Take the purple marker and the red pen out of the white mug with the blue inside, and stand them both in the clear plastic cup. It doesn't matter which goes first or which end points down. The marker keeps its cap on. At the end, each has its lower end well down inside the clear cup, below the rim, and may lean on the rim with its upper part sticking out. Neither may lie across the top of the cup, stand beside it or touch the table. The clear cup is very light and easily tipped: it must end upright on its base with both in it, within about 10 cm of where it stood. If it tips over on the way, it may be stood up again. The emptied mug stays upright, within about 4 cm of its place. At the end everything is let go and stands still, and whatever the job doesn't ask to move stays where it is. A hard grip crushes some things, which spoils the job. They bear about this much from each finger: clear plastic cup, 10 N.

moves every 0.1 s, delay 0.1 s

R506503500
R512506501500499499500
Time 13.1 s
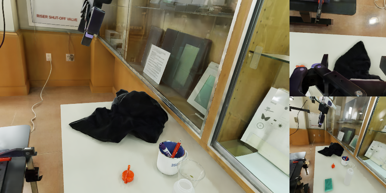C525 R457528390466593510463477590088e381440321

R528513502500497498500
R543520502500496497500
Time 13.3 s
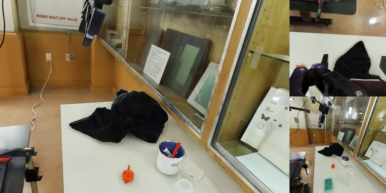C525 R458529390466594510463477590088e382440321

R560527503500493496500
R572532504500491495500
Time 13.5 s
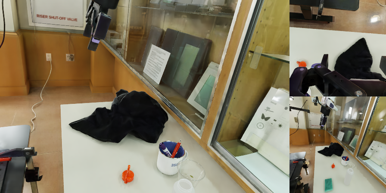C525 R463532391468594510461478589088e385440323

R578536505499489494500
R581539506499488493500
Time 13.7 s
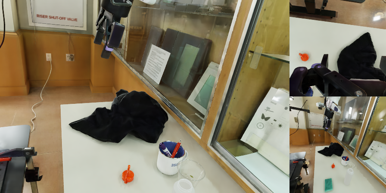C525 R472537391471595509457479588088e392440327

R580540507499487493460
R580540507499486492460
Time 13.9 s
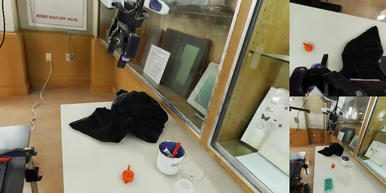C525 R483543391474596507451481585086e400442332

R579541506499485492460
R578542506499485491462
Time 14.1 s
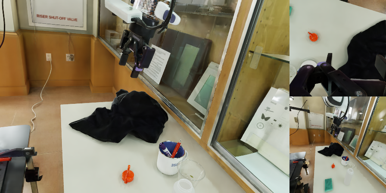C525 R494549392478597505445483582071e408444336

R577544506499485491471
R576545506499485491480
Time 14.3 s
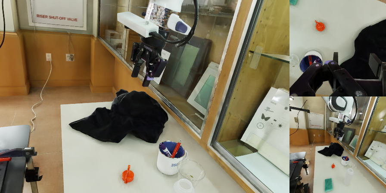C525 R504556393482598504439486578052e416447340

R574548506499486491489
R573551505499486491500
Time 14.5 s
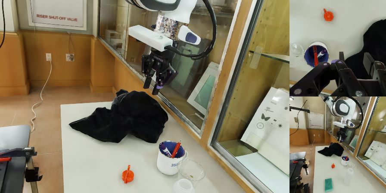C525 R514563394486599502433489573037e423451343

R569555505499487491500
R566559505499487492500
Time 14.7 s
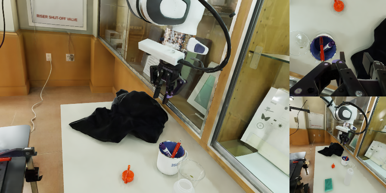C525 R523571394491600501428492569036e430456346

R558561504499488493500
R551561504499490494500
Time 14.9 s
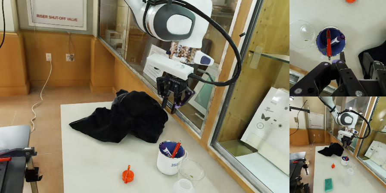C525 R531580395494600501424495565036e436462349

R540555503499492495500
R531548503500494496500
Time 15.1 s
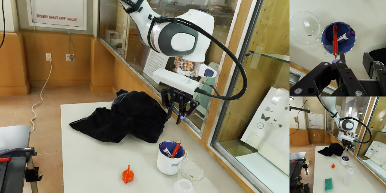C525 R536589395496600500421497562036e442469351

R523534503500496497500
R517523502500497498500
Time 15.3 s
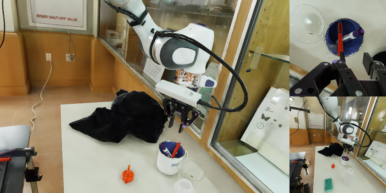C525 R539597395498600500420498560036e445474353

R513510501500498498500
R511502501
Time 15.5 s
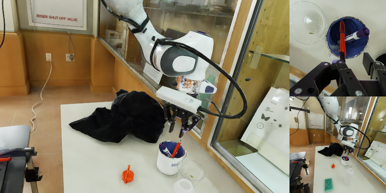C525 R541601395498600500420498559036e447476354

R510498500
R509497500
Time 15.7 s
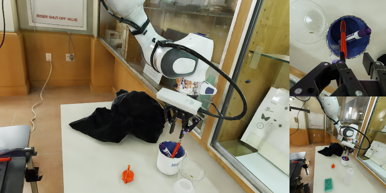C525 R541602396498600500420498559036e448477354

R508498500
R507499499
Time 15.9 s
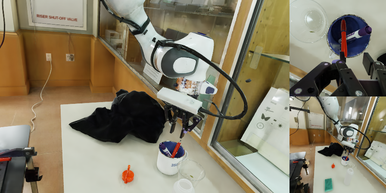C525 R542602396499600500420499559036e448477354

R506500499
R504500499
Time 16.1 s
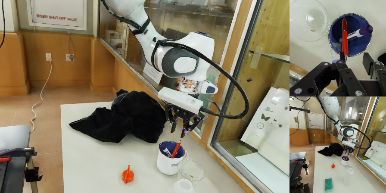C525 R542601396499600500419499559036e448477354

R502501500
hold
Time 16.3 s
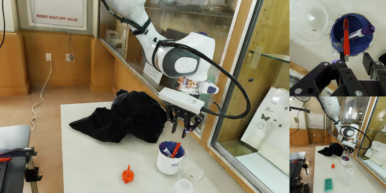C525 R543601396499600500419499558036e448478354

hold
hold
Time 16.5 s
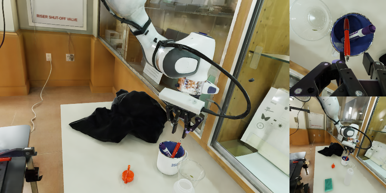C525 R543602396500600500419500558036e448478354

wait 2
R503505502
R505512504
R508523506
R510532507
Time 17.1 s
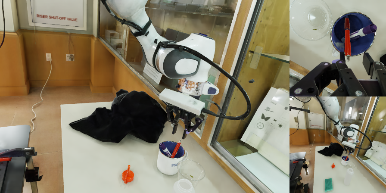C525 R544603396500600500419500558036e449479354

R508532507
R506528506
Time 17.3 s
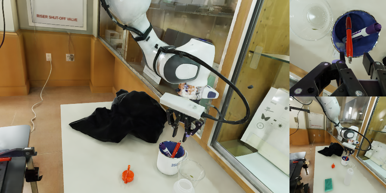C525 R545607396500600500419500558036e450482355

R504519505
R503512504
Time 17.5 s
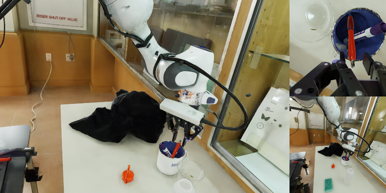C525 R546612397499600500419500558036e452486356

R502505504
R501501504
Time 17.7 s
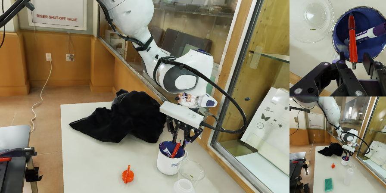C525 R546614397500600500419500558036e453487356

R501499503
R500499503
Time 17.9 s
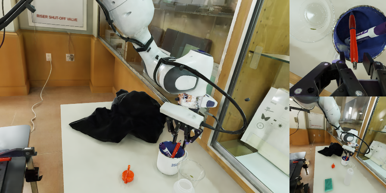C525 R546614397500600500419500558036e453488356

R499500502
hold
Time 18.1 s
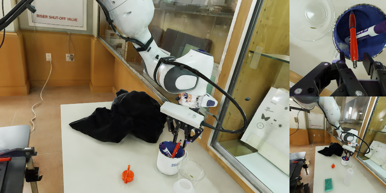C525 R547614397500600500419500558036e453488356

hold
hold
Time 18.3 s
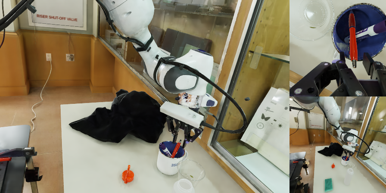C525 R546614398500600500418500558036e453488356

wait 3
R500499500500501500463
R500499500500501500463
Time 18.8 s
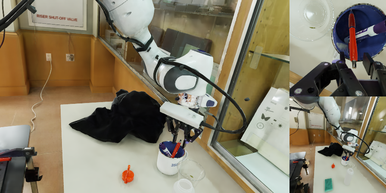C525 R546614398500600500418500558035e453488356

R500499500500501500466
R500499500500501500476
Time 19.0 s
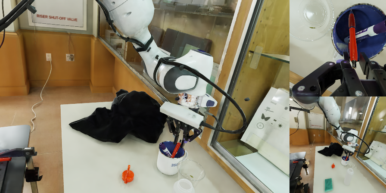C525 R546614398500600500418500558020e453488356

R500499500500501500484
R500499500500501500490
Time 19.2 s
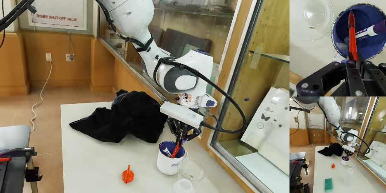C525 R546614398500600500419500558010e453488356

R500499500500500500490
R500500500500500500490
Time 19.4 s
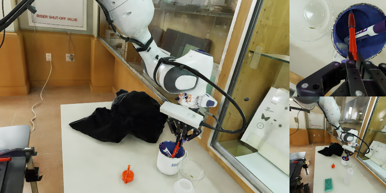C525 R546614398500600500419500559010e453488356

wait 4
R500499500
hold
hold
hold
R500490501
R501481503
R503461505
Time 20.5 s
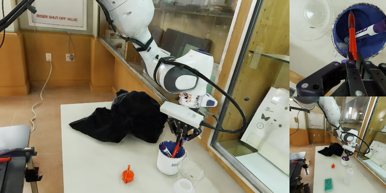C525 R547613398500600500419500559010e453488356

R503443507
R504429506499508501490
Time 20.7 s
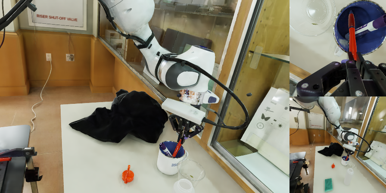C525 R548609399501600501419500558010e452486356

R505422503499517501490
R500500500500500500490
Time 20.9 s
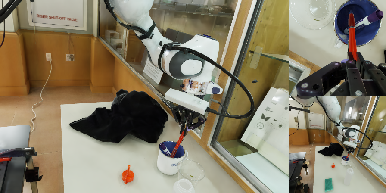C525 R548602400500600500420500560010e451484356

R500500500500500500490
R501509498
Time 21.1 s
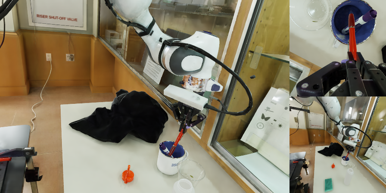C525 R548601401499600500421499562010e450483356

R503506498
R503505498
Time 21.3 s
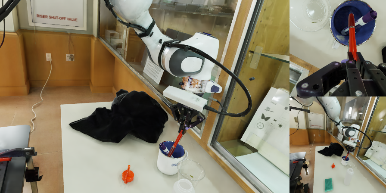C525 R547602400499600500421499562010e451483356

R503504498
R503504498
R503504498
R500495497
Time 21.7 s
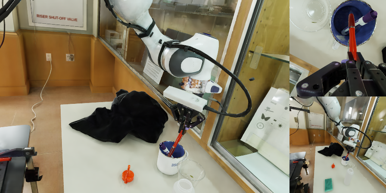C525 R547602400499600500421499562010e451483356

R496486496
R492467495
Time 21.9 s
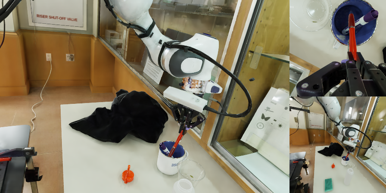C525 R548602400499600500421499562010e451483356

R488449494
R492443482500513500490
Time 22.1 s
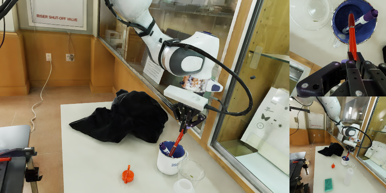C525 R548599401500600501421500562010e450482355

R496444470500526501490
R503461455499543501490
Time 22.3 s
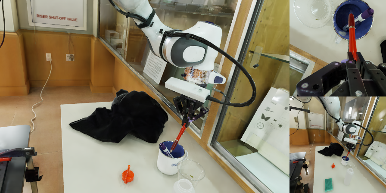C525 R549591399502600501425500566010e448478354

R508478446500555502490
R510493445500562502490
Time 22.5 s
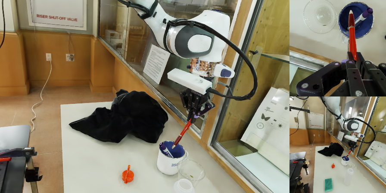C525 R552585393503600501441501581010e447475352

R511500447500565502490
R512504449500566502490
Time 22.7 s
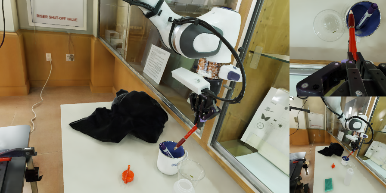C525 R555584384503600501470500595010e447474351

R515507451500566502490
R516510456500559502490
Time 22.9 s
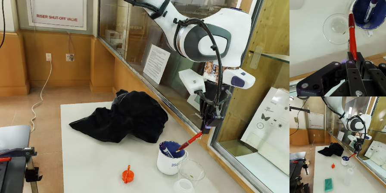C525 R558584376503600501503499600010e447475350

R517512460499551502490
R514511472499537502490
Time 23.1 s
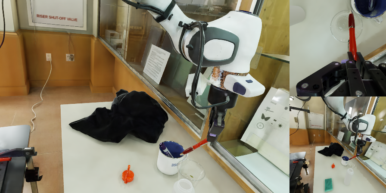C525 R561585368503600500533499594010e449476349

R511510481499525502490
R506506491500514502490
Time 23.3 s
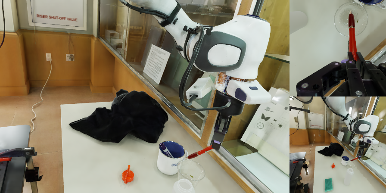C525 R563587363504600499550499587010e450478349

R502503497500508502490
R499500499500505502490
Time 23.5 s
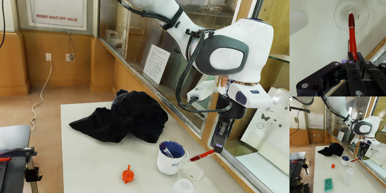C525 R564588362504600499555499583010e451479349

R498499500500503503490
R498499499500502503490
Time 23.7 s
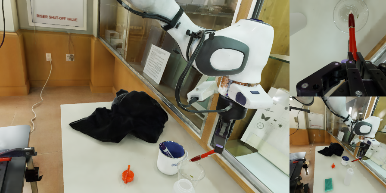C525 R565588362504600499556499583010e451480349

R497500499500502503490
hold
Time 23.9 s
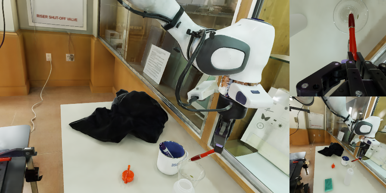C525 R564588362503600499557499582010e451480350

hold
hold
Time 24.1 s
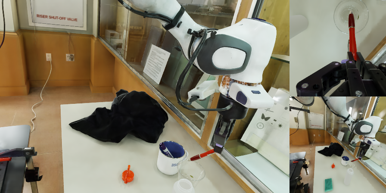C525 R564588362502600499558500582010e451480350

hold
hold
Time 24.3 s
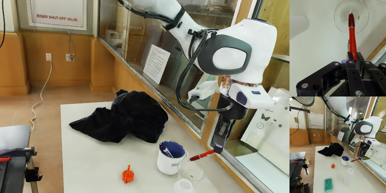C525 R564588362501600499558500582010e452481350

hold
hold
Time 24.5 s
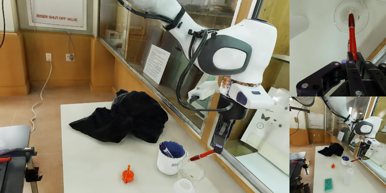C525 R564588362501600499558500581010e452481350

R499505501
R498510501
R497525502
R496538502499501500490
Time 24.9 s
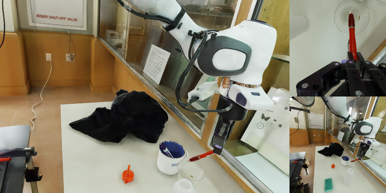C525 R564590362500600499558501581010e452481350

R498546503
R500549504
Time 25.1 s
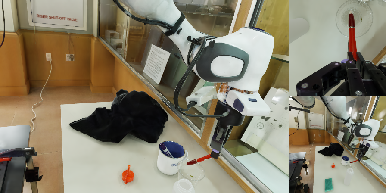C525 R563595361499600498559502581010e453483350

R502542505
R504534505
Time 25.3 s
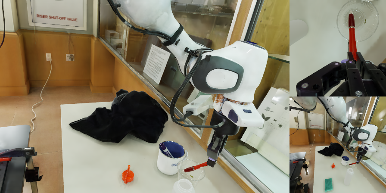C525 R562602361499600497559503581010e454487351

R505523505501499497490
R506516505502499497490
